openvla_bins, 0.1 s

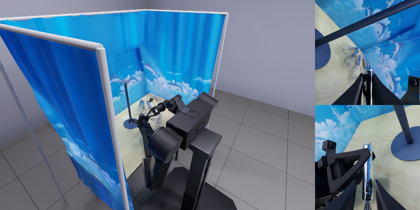R -73 84 1166, -83 55 -6, -1 8 100, 30. L -125 79 1166, -27 -51 82, 32 -85 -42, 16. Base. Camera 871, 0 -83 -56

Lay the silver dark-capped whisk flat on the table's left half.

131 124 134 127 135 128 78 126 134 124 121 125 122 0 128 128 128
